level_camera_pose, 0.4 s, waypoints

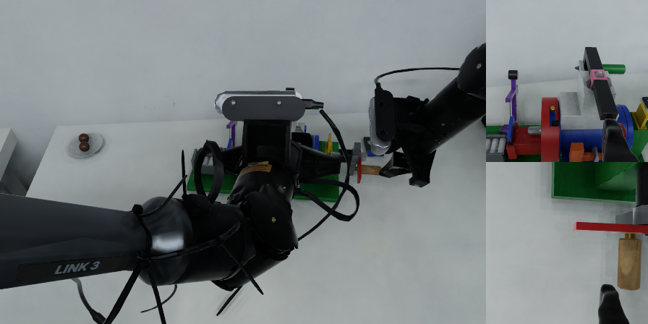R 208 479 456, -30 91 29, 14 -26 96, 36. L 34 353 386, 19 32 93, 98 -5 -18, 28. Camera 547, -4 72 69, 100 5 0
R552620364470591529514474596036 L508588347519532593598495482028

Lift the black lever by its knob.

R552620364470591529514475596036 L508595346514533593599499486029
